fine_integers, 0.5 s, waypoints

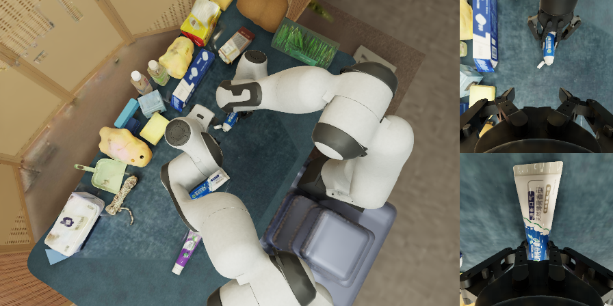R 471 -241 24, 0 37 -93, -100 -1 0, 30. L 515 -98 147, 0 -22 -97, -100 1 0, 85. Camera 315 61 1283, 7 -13 -99, -86 -51 0
47115,-24050,2391,-20173,20051,3867,2970,51460,-9779,14658,20941,-21084,2391,8495

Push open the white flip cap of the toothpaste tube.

46816,-24209,2379,-20148,20040,3959,6158,51476,-9792,14646,20951,-21072,2367,8492
